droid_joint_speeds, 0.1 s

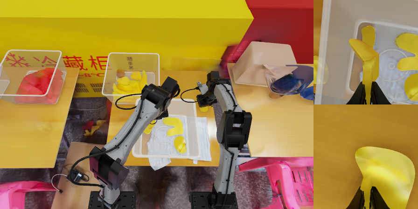R joints -2 140 118 -63 -8 -18, 491 -225 -28, 9 13 -99, 28 -96 -10, 8. L joints -33 108 112 -86 -13 -42, 337 57 166, 23 12 -97, 18 -98 -8, 8. Camera 27 50 850, 47 -2 -88, 0 -100 2

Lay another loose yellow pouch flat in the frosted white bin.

[-0.01, 0.00, 0.00, 0.00, 0.00, -0.01, 0.96, -0.10, 0.13, -0.10, 0.23, 0.02, -0.13, 0.96]
